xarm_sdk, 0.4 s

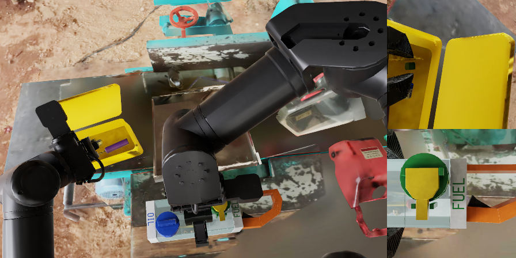R 301 -52 23, -2 -5 -100, -93 36 0, 86. L 618 143 21, 56 3 -83, 5 -100 0, 26. Camera 173 34 757, 42 -23 -88, -48 -88 0
right.set_servo_cartesian([301.1, -51.8, 23.2, 180.0, -3.2, -111.2])
right.set_gripper_position(773)
left.set_servo_cartesian([618.0, 143.0, 21.4, -179.7, -34.0, 2.8])
left.set_gripper_position(236)

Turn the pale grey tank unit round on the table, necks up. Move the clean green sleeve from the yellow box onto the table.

right.set_servo_cartesian([301.3, -52.3, 27.5, 179.8, -3.2, -111.2])
right.set_gripper_position(409)
left.set_servo_cartesian([618.1, 142.6, 21.5, -180.2, -33.9, 2.9])
left.set_gripper_position(0)
